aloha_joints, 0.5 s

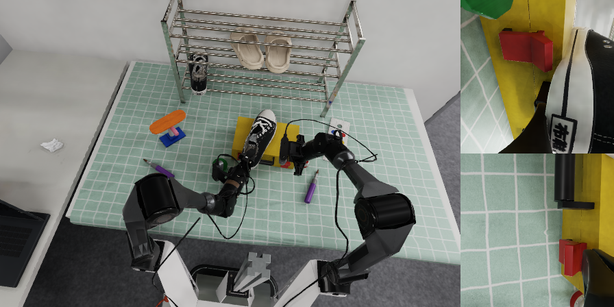R joints 17 101 -68 20 45 -87, 357 -138 96, 24 31 -92, 97 -3 25, 0. L joints -61 105 -39 -49 -56 -70, 324 1 117, 90 -35 -28, 26 -10 96, 75. Camera -117 40 910, 50 3 -87, 11 -99 3
[-1.056, 1.826, -0.689, -0.848, -0.981, -1.222, 0.75, 0.290, 1.758, -1.179, 0.355, 0.785, -1.516, 0.00]

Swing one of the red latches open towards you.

[-1.011, 1.748, -0.719, -0.876, -0.898, -1.126, 0.33, 0.289, 1.775, -1.154, 0.365, 0.753, -1.528, 0.00]
